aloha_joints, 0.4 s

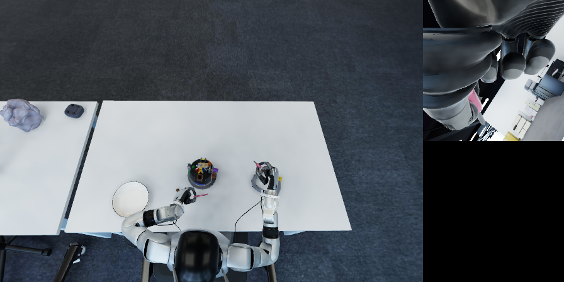R joints 0 -44 -8 -13 10 5 -5, 352 -217 273, 50 84 19, 66 -52 54, 12, tips -41 80 126, -39 105 126, -32 75 77, -47 78 73, -57 81 60. L joints -21 52 -52 -45 -50 62 44, 241 50 88, 11 -81 -57, 96 23 -15, 8, tips 15 85 128, 12 106 127, 14 81 76, 29 84 75, 42 84 66. Camera -6 -28 1121, 48 2 -88, 8 -100 2
[-0.360, 0.911, -0.903, -0.792, -0.866, 1.090, 0.774, 0.10, 0.015, 0.085, 0.128, 0.012, 0.106, 0.127, 0.014, 0.081, 0.076, 0.029, 0.084, 0.075, 0.042, 0.084, 0.066, -0.008, -0.762, -0.141, -0.233, 0.183, 0.082, -0.080, 0.14, -0.041, 0.080, 0.126, -0.039, 0.105, 0.126, -0.032, 0.075, 0.077, -0.047, 0.078, 0.073, -0.057, 0.081, 0.060]

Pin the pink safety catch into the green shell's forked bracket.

[-0.526, 1.207, -0.839, -0.339, -0.525, 0.254, 0.068, 0.00, 0.015, 0.084, 0.128, 0.012, 0.107, 0.127, 0.014, 0.081, 0.076, 0.029, 0.084, 0.075, 0.042, 0.084, 0.066, -0.008, -0.762, -0.141, -0.233, 0.183, 0.082, -0.080, 0.00, -0.041, 0.079, 0.126, -0.039, 0.105, 0.126, -0.032, 0.075, 0.077, -0.047, 0.078, 0.073, -0.057, 0.081, 0.060]
